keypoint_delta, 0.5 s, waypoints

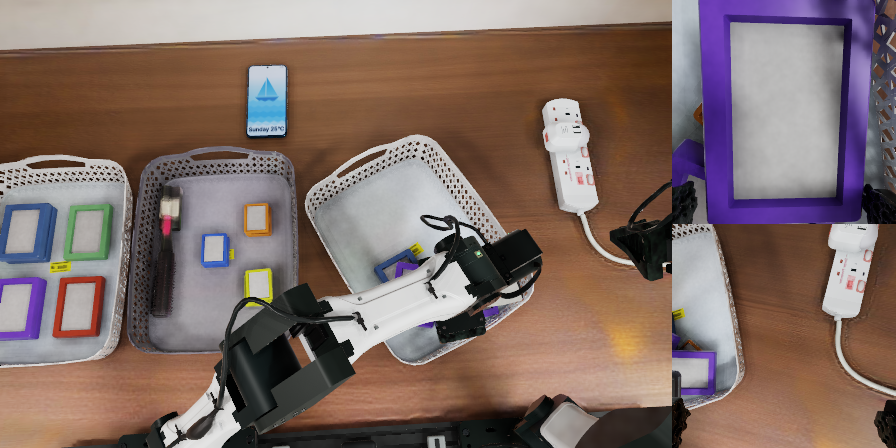R 391 644 241, -25 82 52, 95 11 28, 88. L 168 850 200, 7 99 13, 22 11 -97, 77. Camera 905, 0 93 36, 100 1 0

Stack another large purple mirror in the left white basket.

R500500500500500500500500501 L500506501500501494496501503
